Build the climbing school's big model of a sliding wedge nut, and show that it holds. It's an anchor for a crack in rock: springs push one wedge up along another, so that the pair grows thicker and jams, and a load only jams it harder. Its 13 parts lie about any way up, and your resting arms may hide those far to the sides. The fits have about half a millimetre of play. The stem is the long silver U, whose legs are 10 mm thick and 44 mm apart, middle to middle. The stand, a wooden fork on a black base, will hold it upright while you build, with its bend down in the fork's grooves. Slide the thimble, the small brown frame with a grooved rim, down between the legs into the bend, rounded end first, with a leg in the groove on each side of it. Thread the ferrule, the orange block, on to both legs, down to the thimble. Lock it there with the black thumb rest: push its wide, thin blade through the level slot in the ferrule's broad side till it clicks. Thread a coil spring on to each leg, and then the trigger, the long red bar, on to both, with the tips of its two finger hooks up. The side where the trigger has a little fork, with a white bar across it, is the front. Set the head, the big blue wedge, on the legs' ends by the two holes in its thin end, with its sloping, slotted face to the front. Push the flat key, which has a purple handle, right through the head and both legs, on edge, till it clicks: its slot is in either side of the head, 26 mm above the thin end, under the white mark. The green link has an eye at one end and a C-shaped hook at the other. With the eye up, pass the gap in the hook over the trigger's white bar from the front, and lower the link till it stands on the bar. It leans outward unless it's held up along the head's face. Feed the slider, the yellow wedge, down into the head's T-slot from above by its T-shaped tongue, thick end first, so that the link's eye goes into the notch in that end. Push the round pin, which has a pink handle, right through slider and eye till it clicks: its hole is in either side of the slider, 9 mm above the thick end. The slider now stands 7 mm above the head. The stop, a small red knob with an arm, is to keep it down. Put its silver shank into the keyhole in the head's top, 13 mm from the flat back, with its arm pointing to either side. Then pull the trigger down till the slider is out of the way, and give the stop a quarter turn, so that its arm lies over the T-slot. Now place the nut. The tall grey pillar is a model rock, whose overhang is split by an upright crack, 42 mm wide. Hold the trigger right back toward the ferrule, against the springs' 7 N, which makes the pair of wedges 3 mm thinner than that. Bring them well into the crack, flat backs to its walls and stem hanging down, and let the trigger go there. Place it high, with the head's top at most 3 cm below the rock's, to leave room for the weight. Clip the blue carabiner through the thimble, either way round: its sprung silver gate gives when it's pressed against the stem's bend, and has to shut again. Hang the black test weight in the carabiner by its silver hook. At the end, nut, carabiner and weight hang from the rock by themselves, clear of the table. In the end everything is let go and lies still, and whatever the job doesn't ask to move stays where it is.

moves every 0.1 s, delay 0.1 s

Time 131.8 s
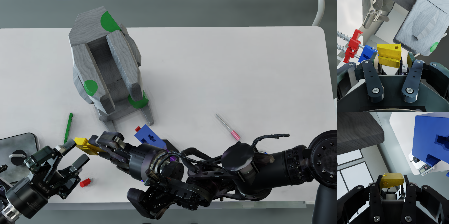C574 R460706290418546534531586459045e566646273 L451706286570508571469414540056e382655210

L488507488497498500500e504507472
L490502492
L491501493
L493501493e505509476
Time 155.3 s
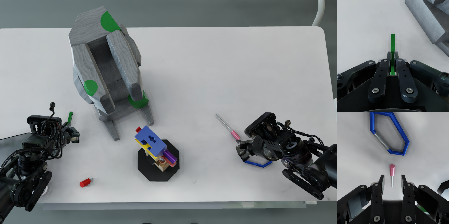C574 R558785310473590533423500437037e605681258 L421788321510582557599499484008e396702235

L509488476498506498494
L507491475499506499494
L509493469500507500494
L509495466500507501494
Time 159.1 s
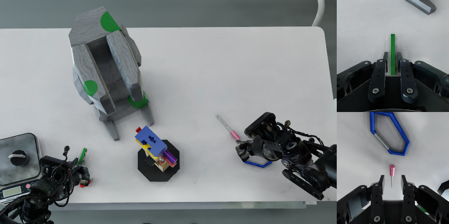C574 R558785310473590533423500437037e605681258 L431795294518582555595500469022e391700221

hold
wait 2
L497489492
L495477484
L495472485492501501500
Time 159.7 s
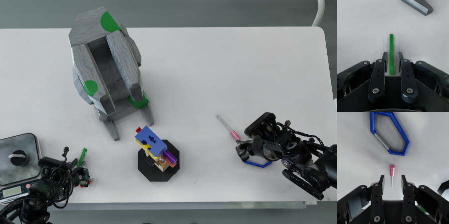C574 R558785310473590533423500437037e605681258 L431791291519581555595499469022e390697222

L498471490484503502500
L499470502479503504500
L498473505475502507500
L500478512478501509508
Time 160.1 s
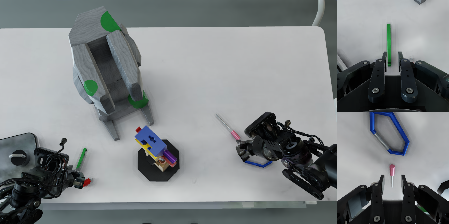C574 R558785310473590533423500437037e605681258 L429781286514596524595494468022e388691228

L502485517483500511508
L504503515491500507506e517505538
L507519512497501503500e513502526
L500515505
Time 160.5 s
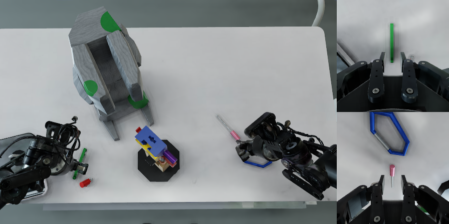C574 R558785310473590533423500437037e605681258 L429782290503600508595500469030e393693241

L502504503
hold
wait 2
L501508502
L501515503500499499500
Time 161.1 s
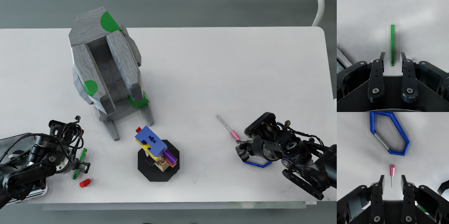C574 R558785310473590533423500437037e605681258 L430784291502600509595501469030e395694244

L503519501
L502521500e506499511
L503519500e505496513
L500513504
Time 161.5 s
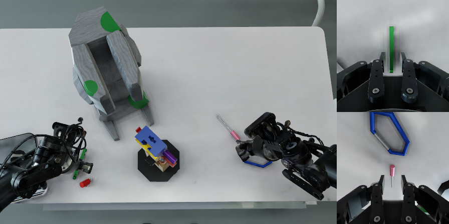C574 R558785310473590533423500437037e605681258 L430792291503600508595499469030e397695246

L501509503
L501509500
L501506499500500500470e502495507
L500504498500499500470e501493508
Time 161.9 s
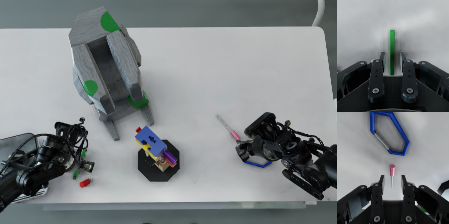C574 R558785310473590533423500437037e605681258 L431796292503600508595499470019e398695248

L499500502500500500482
L499499502500500500494
L499500501500500501494
L500500500500500500494
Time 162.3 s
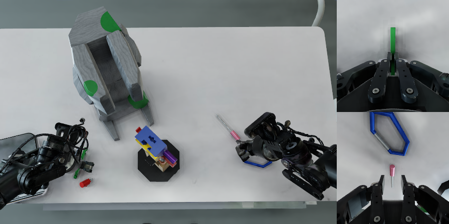C574 R558785310473590533423500437037e605681258 L431796292503600508595500470008e399694250

hold
hold
hold
hold
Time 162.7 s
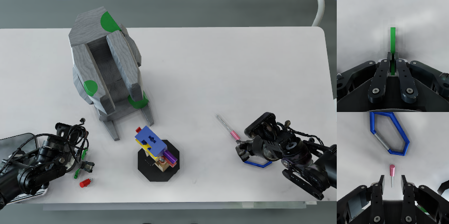C574 R558785310473590533423500437037e604682258 L431796292504600508595499470008e398693249

R499507502 L499486500
R497514505 L499472500
R496518505 L506462501501494494494
R495518504 L512459499502488487494e481470489
R496517503 L514463495501481481494e479469482
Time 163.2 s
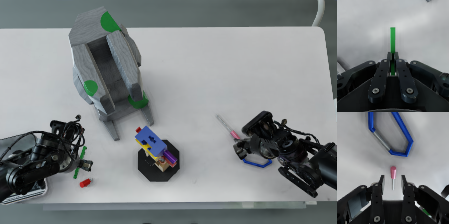C574 R556790313473590533423500437037e601685260 L435783291513599509597490478008e393687246

R496516503 L514467491499477478494
R497512502 L513472489497474477494
R497509501 L513476487496474477494
R498506500500500500463 L513478489495474478494
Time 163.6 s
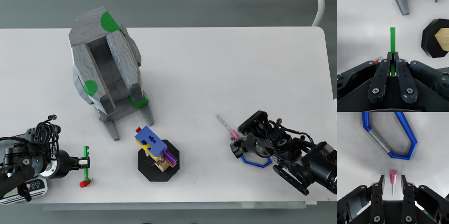C574 R555795314473590533423500437030e598689261 L443769287544588516587454517008e386677236

R499504500500500500463 L515479489494473477494
R500502499500500500476 L516480492493473477494
R501501499500500500488 L517482492492474478494
R501501499500500499488 L520484495491475478494
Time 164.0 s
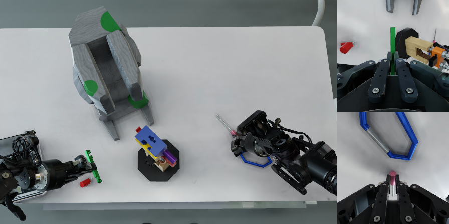C574 R555795314472590534423500437013e597690261 L450761285561575527559435548008e383674229

R501501499500500499488 L522485496490476477494
R501501499 L523487499489476476494
R501501499 L525488499488476476494
L527490499487477476494
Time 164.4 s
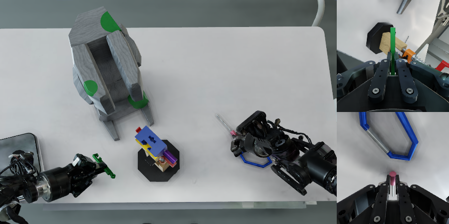C574 R555795314473590534423500437013e597690261 L459755285571557541514432572008e383676226

L529490499487478475494
L529490501486478475494
R501501499 L530490501485479474494
L529490501486481475494
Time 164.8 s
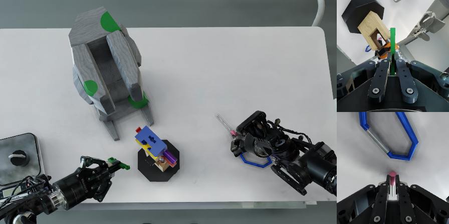C574 R555795314473590534423500437013e597690261 L470750286573540555467451580008e384684224

L528490501486482476494
L526490501487484478494
L525490502488486479494
L522490503489488481494
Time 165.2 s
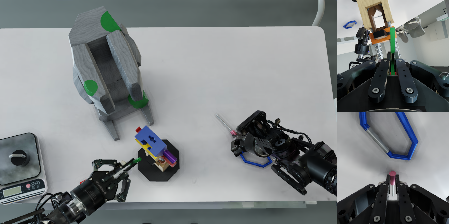C574 R555795314473590534423500437013e597690261 L480746287570530565437481576007e388694222

L520489503491490483494
L515485503494494489494
L510482502496497493494
L504487502499498497494e501502495
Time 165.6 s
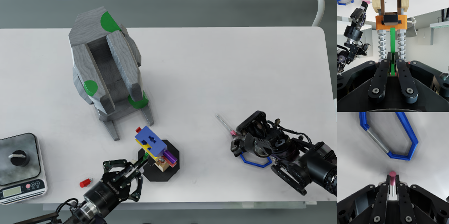C574 R555795314473590534423500437013e597690261 L486741288568525569429500570007e391699221

L501495502e501503495
hold
hold
hold
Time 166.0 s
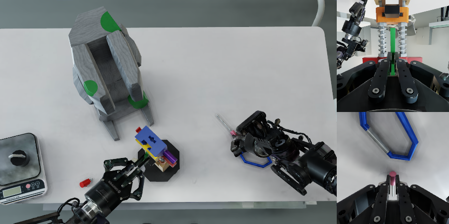C574 R555795314473590534423500437013e597690261 L486740288567524570428500570007e391700220

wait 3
L500498500
L500496500499499499494
L500494500
L500494501
L500496501
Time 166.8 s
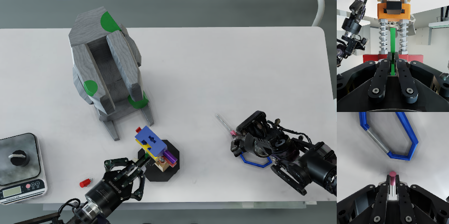C574 R555795314473590534423500437013e597690261 L487738288567524570428502569007e391699220

L499495502
L499493502
L499494502
L500494501
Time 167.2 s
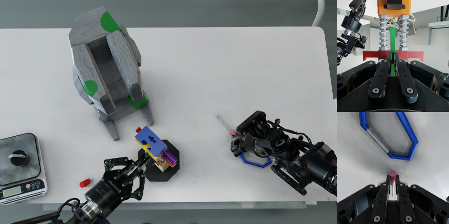C574 R555795314473590534423500437013e597690261 L487736288567524570428502569007e390699220

L500493502
L500494502
L499494502502500499494
L499493501503500498494
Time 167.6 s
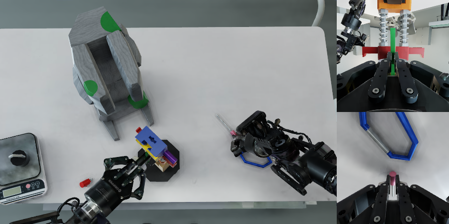C574 R555795314473590534423500437013e597690261 L487733288567523570428502569007e390698220

L499495501503500498494e501503492
L499495501503500497494e502504491
L499494500504500496494
L499494500503500497494
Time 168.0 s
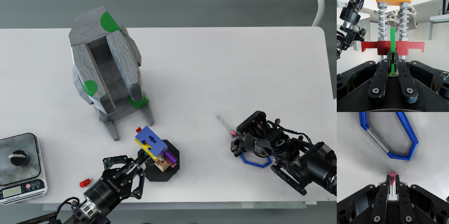C574 R555795314473590534423500437013e597690261 L487730289569517571428501570007e390699218

L499494501503499497494
L500493501504499496494
L500495501503500497494
L500494501503500497494
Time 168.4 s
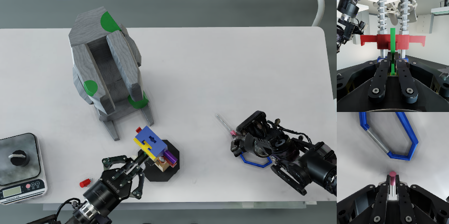C574 R555795314473590534423500437013e597690261 L487728289569511572428501569007e391700217

L499492501504500497494
L499494501503500497494
L499495501503500497494
L500493501504499496494
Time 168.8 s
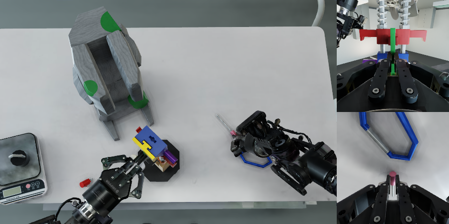C574 R555795314473590534423500437013e597690261 L487725289570505572428501570007e391700216

L500494500504499497494
L499497501
hold
hold
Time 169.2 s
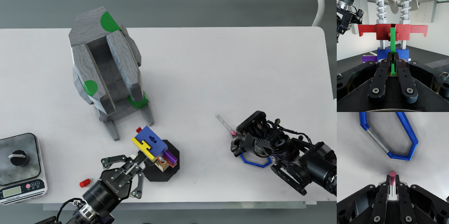C574 R555795314473590534423500437013e597690261 L487724289569501572428501569007e392701216

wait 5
L500499500
L499498500
L500498501501500498494
L501498501503500496494
L502500501504500496494
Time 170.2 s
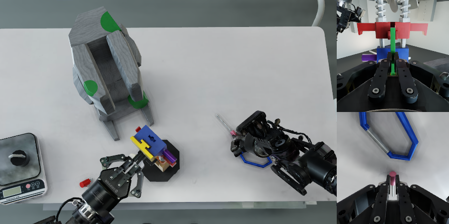C574 R555795314473590534423500437013e597690261 L487723289569497572428501569007e392702216

L503501501504500496494
L502502501503500496494
L502501501503500496494
L502501500504500497494
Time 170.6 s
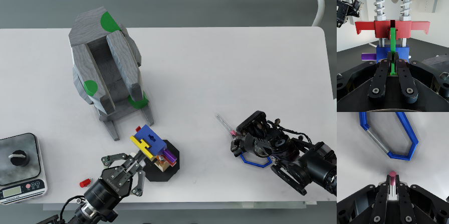C574 R555795314473590534423500437013e597690261 L487723290568489572428502569007e395705216

L502501501504500496494
L502501500502500497494
L502501500
hold
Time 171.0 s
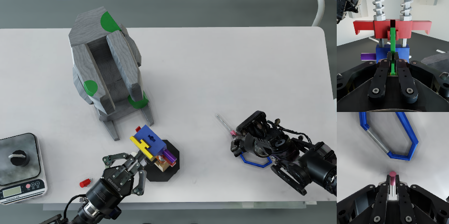C574 R555795314473590534423500437013e597690261 L488723290568484572428502569007e397708216

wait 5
L500503500
L500504500
L501503500500500501514
L501502500500501501512
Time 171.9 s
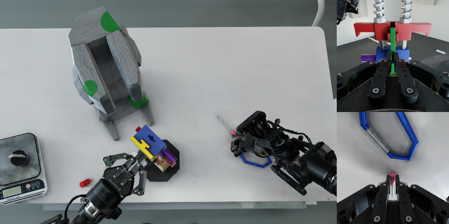C574 R555795314473590534423500437013e597690261 L488724290568484572428501569009e397708216

L500501500500500500509
hold
hold
hold
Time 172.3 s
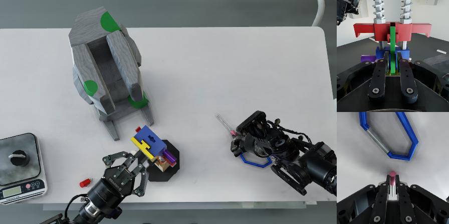C574 R555795314473590534423500437013e598688261 L488724290568484572428501569018e396707215

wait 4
R501488499 L492502491
R501475499 L483504482
R491461497499499504490 L474514478495501502500
R483456492497497506490 L470522479491501504500
R479452480493496508490 L465534481485502508500
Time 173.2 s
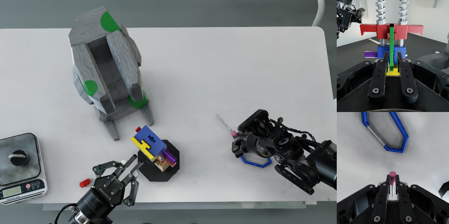C574 R552784310469591529424495435013e603681260 L479729283569489572428504569018e392700212

R478449472491496509490 L461541484480502511500
R480449465490496510490 L456543486477502513521
R481450461490497510490 L454541487477503513522
R484452459489498509490 L452540488478502514515e488461505
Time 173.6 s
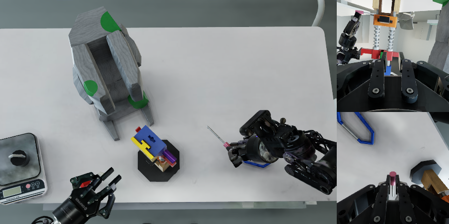C574 R543765295456589513429475434013e609670256 L462746277570523568428516568036e384686213

R484452458489499509490e514471484 L450540490479501514500e492467504
R483452458490500509490e513473483 L451539489479500513500
R483453458490500509490 L452538490480499512500
R482452461490500510490 L457533490483499510500
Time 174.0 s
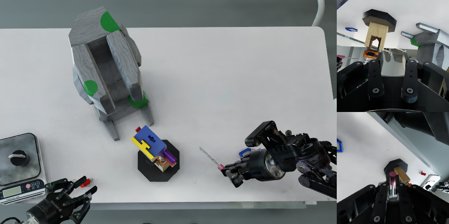C574 R536746276445584498434455439013e615660249 L443763273562554556425523562039e382675216

R480451463491500511490 L460531490484498509500
R477451467492500511490 L464527490486498508500
R476453472493500511490 L468522490487498507500
R476457482496500510490 L486520498492499504500
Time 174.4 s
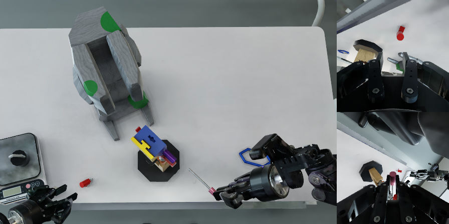C574 R527727262433573487443438447013e618655243 L428775268554572544420526554039e381673217

R475460489497500509490 L502519508
R474469501498500507490 L509511507
R473478510500500505490 L505503503
R476489516e484492522
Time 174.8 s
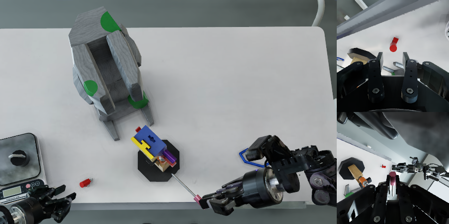C574 R517715261426565485449430450013e616652244 L429780270553574543420526554039e382676218

R480495516e483493522
R489498510
R495498504
R499498502
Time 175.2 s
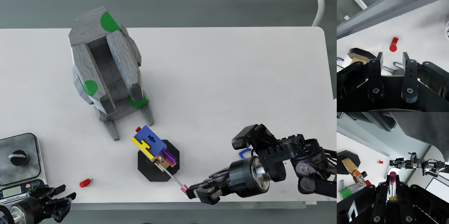C574 R512714265425565485449430449013e612650250 L429779270553574543420526554039e382677218

R499498502
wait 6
R499499501 L504506504
R498498502 L508512508
R497498503 L510514510501499500500
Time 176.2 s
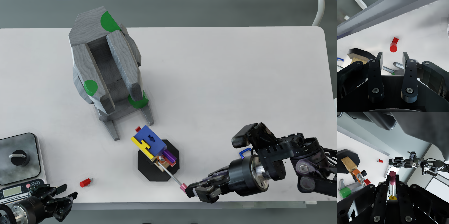C574 R511713266425564485450430449013e612650250 L430782271553574542420526554039e382679219

R497499504 L510513509
R498500502 L507509505
R498501502 L505507505
R498501502 L504507505
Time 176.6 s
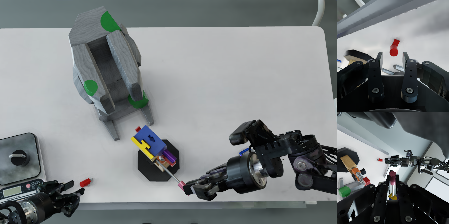C574 R510713267425565485450430449013e611650252 L433786274552573543420526553039e384684220

R498500503 L504507505
R498500502 L502504503
R498500502 L502504502
R497500503 L502505503
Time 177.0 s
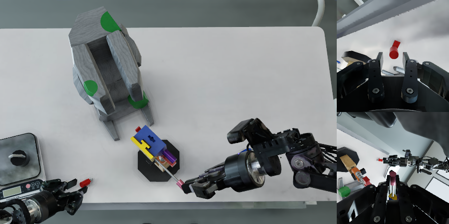C574 R509713268425565485450430449013e610650253 L435788275552573543420526553039e385687221

R496500504 L502504502500499500461
R495500504 L500503502500499500461
R497500503 L500501501500500500473
R499499502 L499501500500500500484
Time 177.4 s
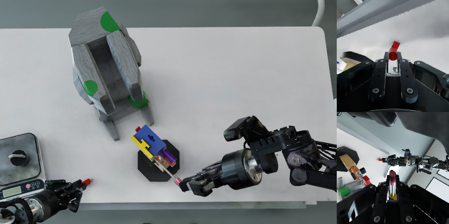C574 R508713269425565485449430449013e609650254 L436789276552573544419526553017e385688221

L499501500500500500484
L499501500500500500484
hold
hold
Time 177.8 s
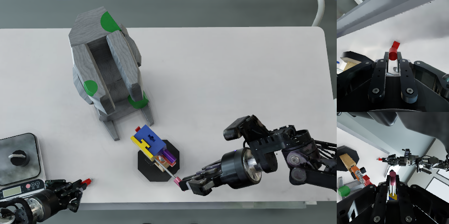C574 R508713269425565485449430449013e608650255 L436789276553573544420526553017e385688221

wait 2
R497500502500499500509
R495501504
R495501504499500499500
R496501503
R496502504
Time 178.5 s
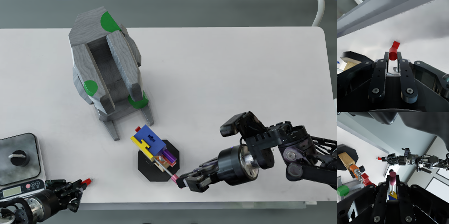C574 R506713271425565485449430450014e607650256 L436789276553573544420526553017e385688221

R496502503
R496502503
R496502504
R496502503
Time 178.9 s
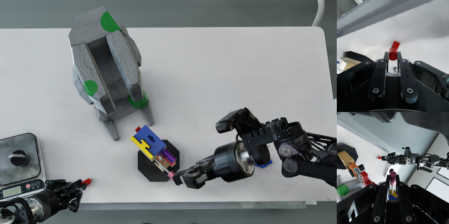C574 R504713273426565485449430450014e605650258 L436789276553573544420526553017e385688221

R496501503
R495501504
R496501504
R496502503
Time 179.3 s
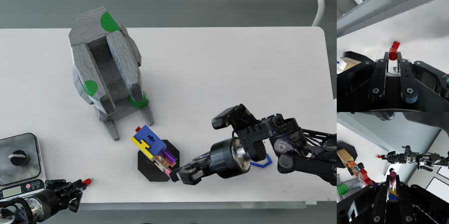C574 R503713274426565485449430450014e603650260 L436789276553573544420526553017e385688221

R495502504
R496501503e493495504
R496501503e493494504
R495501504
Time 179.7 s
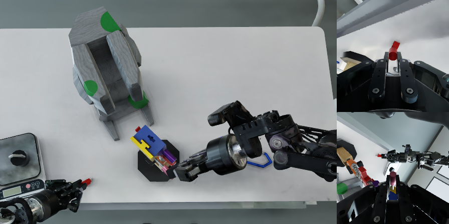C574 R501713276426565485449430450014e601650261 L436789276553573544420526553017e385688221

R495502504
R496502503
R496502503
R496501503
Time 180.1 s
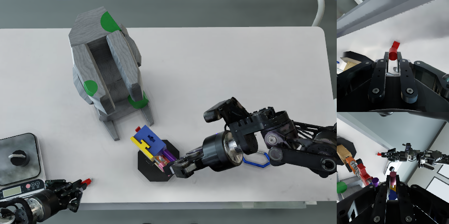C574 R499713278426565485449430450014e599649263 L436789276553573544420526553017e385688221

R496501503
R495501504
R495501503
R495501503
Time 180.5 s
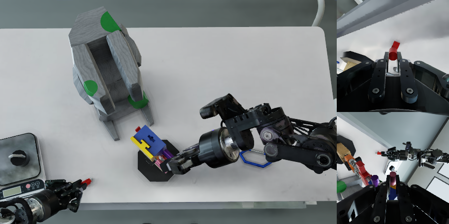C574 R497713280426565485449430450014e597650264 L436789276553573544420526553017e385688221

R495501504
R496501503
R498501501
hold
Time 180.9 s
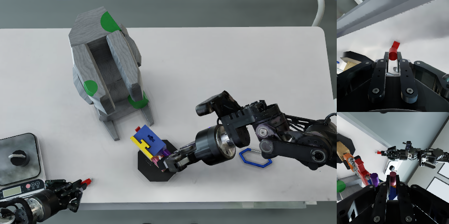C574 R496713281426565484449430450014e595650265 L436789276553573544420526553017e385688221

R500500500
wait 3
R500500500500500500514
R500500500500500500512
R501501499500500500508
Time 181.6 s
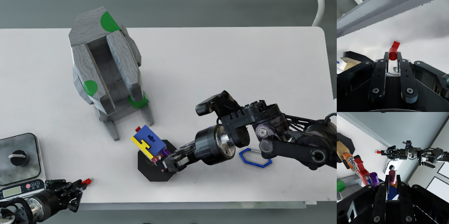C574 R496713281426565485449430450025e595650265 L436789276553573544420526553017e385688221

hold
hold
hold
R510492502 L499488499
R520483504 L499475499
